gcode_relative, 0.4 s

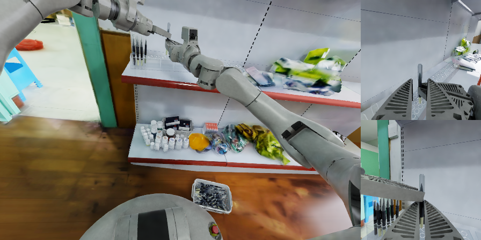R 784 -97 872, 96 27 0, 27 -96 0, 8. L 783 -79 903, 56 -77 -32, -81 -59 1, 35. Base. Head -14 42. Camera 46 15 1047, 72 -23 -65, -19 -97 14

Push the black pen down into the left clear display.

T1 G91 G1 X-0.1 Y0.1 Z-0.4 A-0.1 B0.2 C-0.1 S0.0
T2 G91 G1 X6.6 Y-8.0 Z-3.0 A0.0 B0.0 C0.0 S35.9
